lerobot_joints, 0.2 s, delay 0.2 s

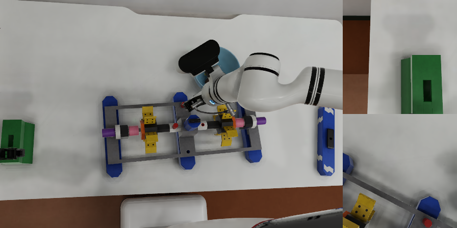R joints 87 101 20 64 82 -57 -137, 365 1 142, 15 9 -98, 56 -83 1, 27. L joints -23 -47 -18 -84 -99 26 174, 242 469 109, 14 0 -99, 0 -100 0, 57. Camera 153 197 892, 23 -17 -96, -5 -98 17
{"right_j1.pos": 86.8, "right_j2.pos": 100.6, "right_j3.pos": 20.3, "right_j4.pos": 64.0, "right_j5.pos": 82.3, "right_j6.pos": -56.7, "right_j7.pos": -136.5, "right_grip.pos": 48, "left_j1.pos": -23.4, "left_j2.pos": -46.6, "left_j3.pos": -18.0, "left_j4.pos": -83.6, "left_j5.pos": -99.2, "left_j6.pos": 26.5, "left_j7.pos": 174.4, "left_grip.pos": 99}

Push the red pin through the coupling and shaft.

{"right_j1.pos": 86.8, "right_j2.pos": 100.6, "right_j3.pos": 20.3, "right_j4.pos": 64.0, "right_j5.pos": 82.3, "right_j6.pos": -56.7, "right_j7.pos": -136.5, "right_grip.pos": 47, "left_j1.pos": -21.8, "left_j2.pos": -47.5, "left_j3.pos": -19.3, "left_j4.pos": -82.2, "left_j5.pos": -99.5, "left_j6.pos": 26.7, "left_j7.pos": 176.4, "left_grip.pos": 99}
